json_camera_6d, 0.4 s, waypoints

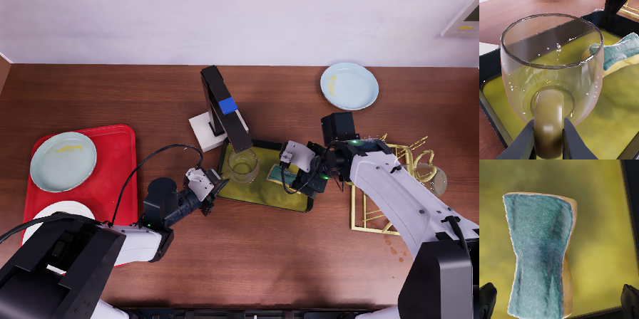R 159 36 683, -31 18 94, 39 -87 29, 81. L -44 53 670, 73 -43 54, 63 73 -27, 17. Camera 707, 0 -36 -93
{"right": {"position": [0.159, 0.036, 0.683], "rotation": [-0.868, -0.456, -0.197, 0.391, -0.872, 0.295], "gripper": 0.081}, "left": {"position": [-0.044, 0.053, 0.670], "rotation": [0.273, -0.537, -0.798, 0.630, 0.727, -0.273], "gripper": 0.017}}

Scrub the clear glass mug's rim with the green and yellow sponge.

{"right": {"position": [0.152, 0.055, 0.703], "rotation": [-0.872, -0.459, -0.170, 0.385, -0.858, 0.341], "gripper": 0.081}, "left": {"position": [-0.044, 0.052, 0.670], "rotation": [0.273, -0.538, -0.797, 0.630, 0.727, -0.274], "gripper": 0.000}}
